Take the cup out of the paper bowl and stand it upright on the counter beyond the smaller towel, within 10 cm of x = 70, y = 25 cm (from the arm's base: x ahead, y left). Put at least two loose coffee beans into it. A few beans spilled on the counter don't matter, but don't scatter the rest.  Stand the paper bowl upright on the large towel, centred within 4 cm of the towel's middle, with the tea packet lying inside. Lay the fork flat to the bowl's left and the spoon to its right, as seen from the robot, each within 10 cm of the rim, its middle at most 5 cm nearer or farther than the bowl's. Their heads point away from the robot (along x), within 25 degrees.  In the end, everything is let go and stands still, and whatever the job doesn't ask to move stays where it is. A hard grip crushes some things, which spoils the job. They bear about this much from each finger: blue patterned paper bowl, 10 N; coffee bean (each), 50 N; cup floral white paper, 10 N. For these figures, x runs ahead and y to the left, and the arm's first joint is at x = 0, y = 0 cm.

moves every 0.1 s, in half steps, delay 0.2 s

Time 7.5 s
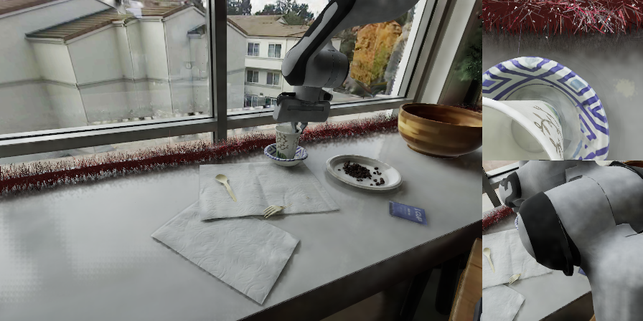C527 R547578451490599496591511539004e585464357

R502486496
R502470496
R502436496
R502404496
R502392492
R502390490
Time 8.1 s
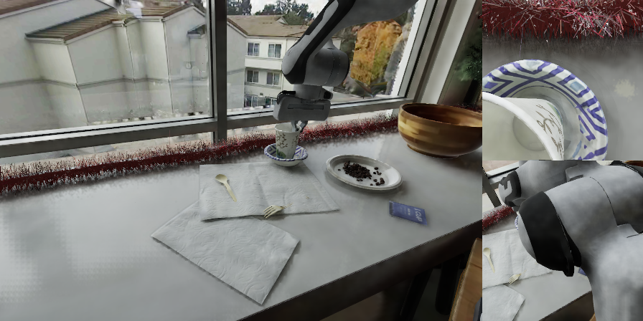C527 R547575451490599497591511539004e585463356

R504420488
R504452486
R504480486
R504494486
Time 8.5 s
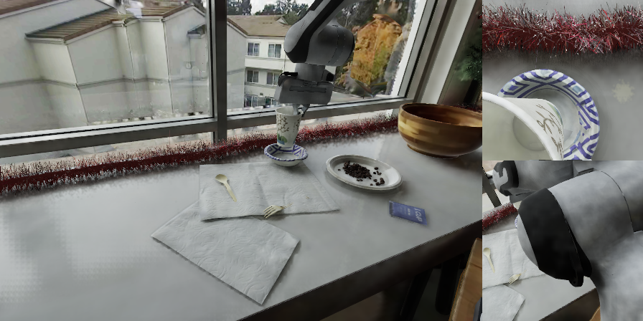C527 R547562452489599497591511540004e586458352

R504496486
R504496486
R504494488
R504494490
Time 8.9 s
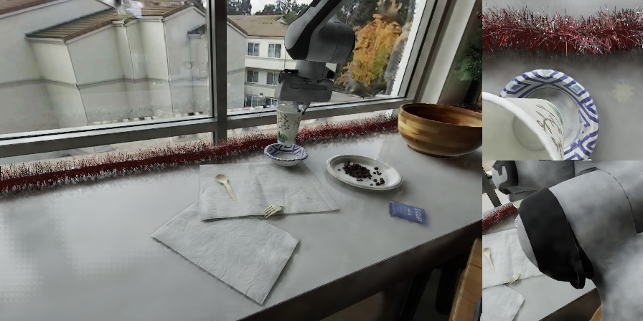C527 R547561452489599497591511540004e586457352

R502494490
R502492490
R502492490
R502492490
R502492490
R502492490
R502492492
R502492494
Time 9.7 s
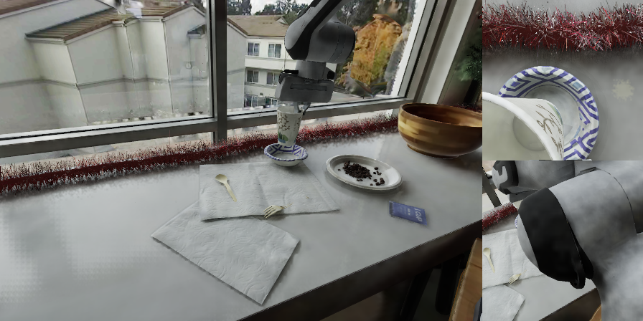C527 R547561451490599496591511540004e586457352

R502494496
R502496496
R502496496
R502496496
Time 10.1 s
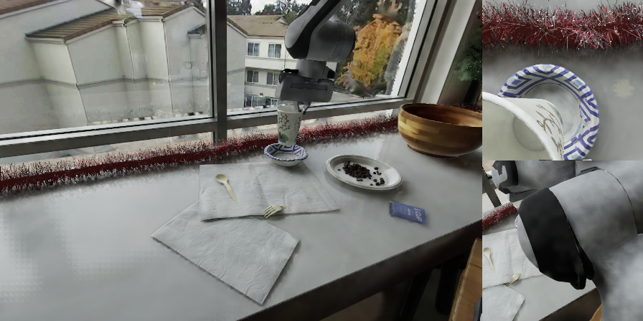C527 R547560451490599495591511540004e586457351

R502496496
R500496496
R500498496
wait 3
R480500496500496500500e492500498
R428500485500488500500e472508500
R348502466500474500500e442520497
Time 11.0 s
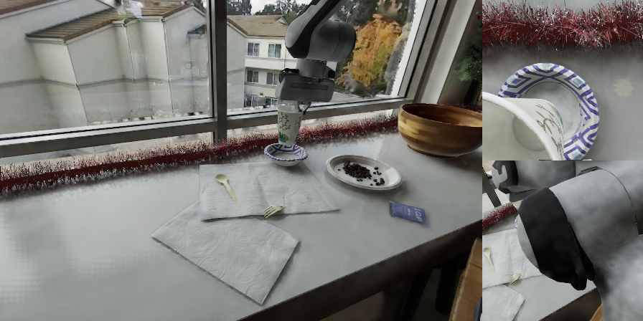C527 R547560450490599495591511539004e586456351

R263504436500460500500e408534493
R301506451502466500500e422534497
R257512428502460500500e400548494
R230522398500452500500e384562488
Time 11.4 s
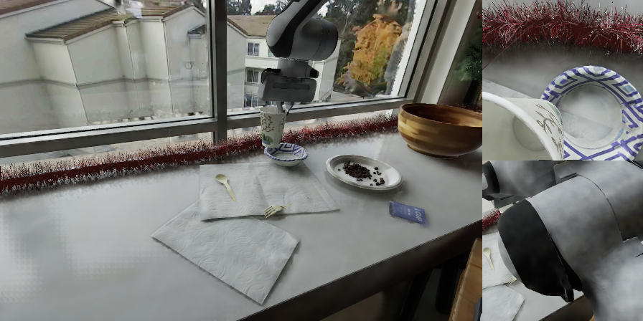C527 R527559443490599494586511550004e579457349

R295522429500462498500e410558497
R260526388502456498500e392568482
R246528352502450498500e384574466
R310524391502462498500e410564477
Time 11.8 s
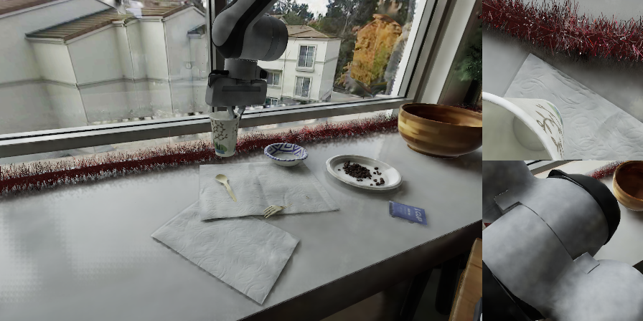C527 R491559425492599492573512568004e565461344

R302524361502458500500e407568465
R318524355502460500500e411568459
R336524358502462500500e419566457
R372522390504470498500e434560467
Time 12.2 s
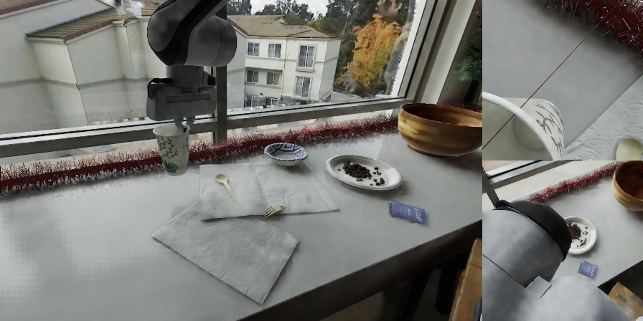C527 R459561399493599490556512582004e551466336

R421520447504482498500e456550485
R464518499504492498500
R488514532
R495512540
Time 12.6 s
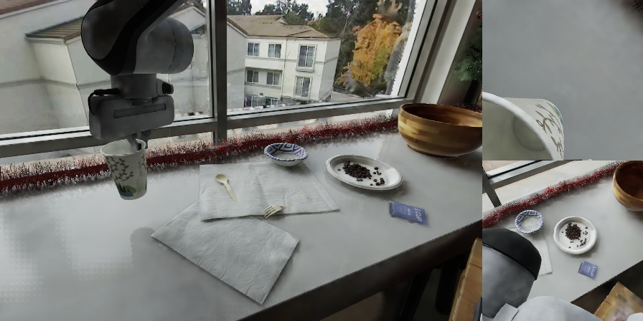C527 R441562378495599489543512589004e543470329

R494512532
R490512524
R488512520
R488512518
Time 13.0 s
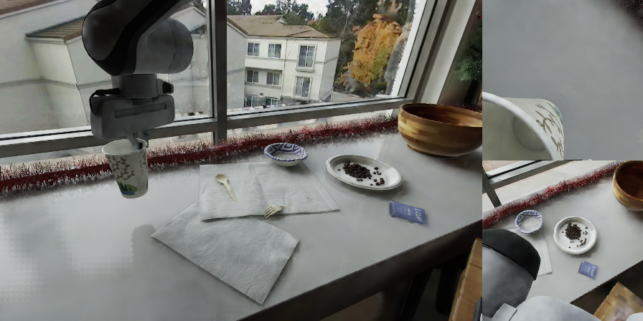C527 R442562380496599490544511589004e542471330

R488512518
R490514518
R490514518
R490514518
R490514518
R490512518
R490512516
R490508514
R492502510
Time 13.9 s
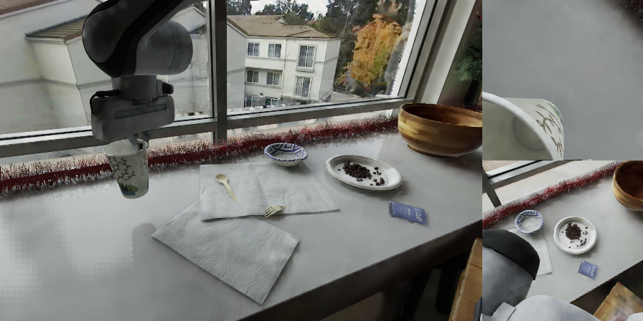C527 R441563381496599490544510589004e542472330

R492500508
R494498506
R494498506
R494500506
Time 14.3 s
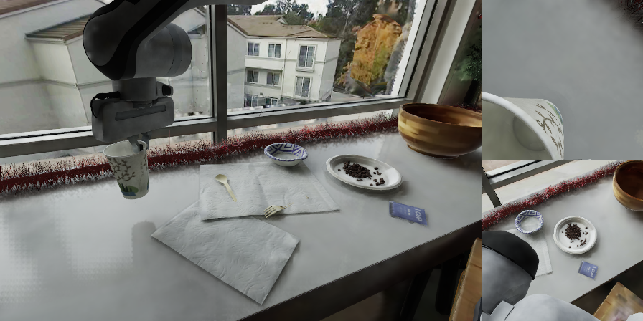C527 R441564382496599491544510589004e542474331

R494500506
R494500506
R494500506
R496500504
R496500504
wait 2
